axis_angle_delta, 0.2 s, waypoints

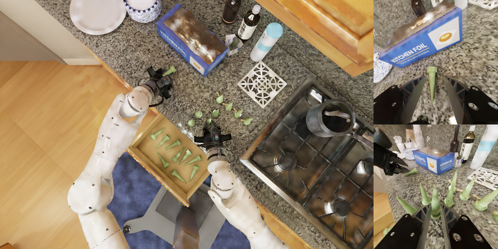R 562 233 69, 67 49 -56, 57 -82 -4, 18. L 658 496 56, 72 -1 -69, -39 -83 -40, 39. Camera 397 250 952, 13 7 -99, 51 -86 0

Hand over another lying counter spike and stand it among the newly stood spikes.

right position: 0.6 0.2 -1.1; rotation: -0.89 -0.40 0.22 2.2; gripper: 0.0
left position: 0.6 0.9 -0.4; rotation: 0.10 -0.23 0.97 2.7; gripper: 3.9
